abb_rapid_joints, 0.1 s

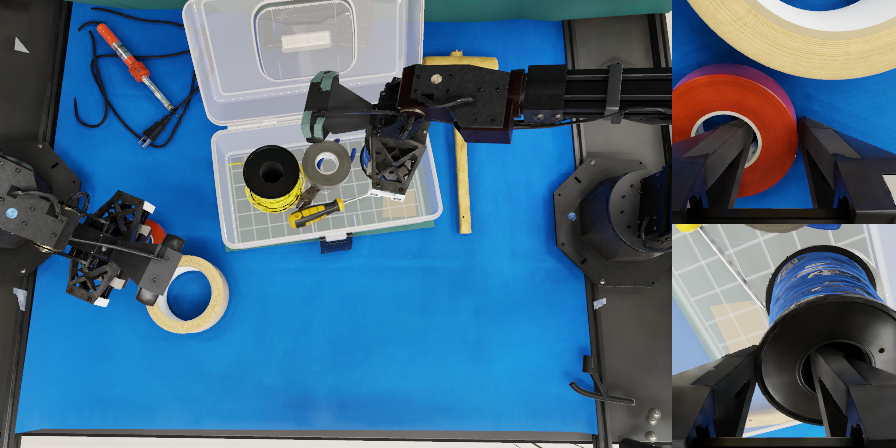R joints -10 10 15 0 66 0, 67 -94 101, 0 -1 -100, 98 -18 0, 27. L joints -21 -13 64 0 33 0, -71 279 15, -4 -10 -99, -93 36 0, 24. Camera -168 10 793, 20 -4 -98, 2 -100 5
T_ROB_R: MoveAbsJ [-9.7,9.9,14.8,0.1,65.8,0.1], vmax, fine, tool0;
T_ROB_R: g_MoveTo 26.8;
T_ROB_L: MoveAbsJ [-20.6,-12.6,63.6,-0.2,33.0,0.2], vmax, fine, tool0;
T_ROB_L: g_MoveTo 24.4;

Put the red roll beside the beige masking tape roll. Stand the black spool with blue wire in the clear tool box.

T_ROB_R: MoveAbsJ [-9.7,9.9,14.7,0.1,66.0,0.1], vmax, fine, tool0;
T_ROB_R: g_MoveTo 41.3;
T_ROB_L: MoveAbsJ [-20.7,-12.6,63.6,-0.1,33.0,0.2], vmax, fine, tool0;
T_ROB_L: g_MoveTo 40.9;
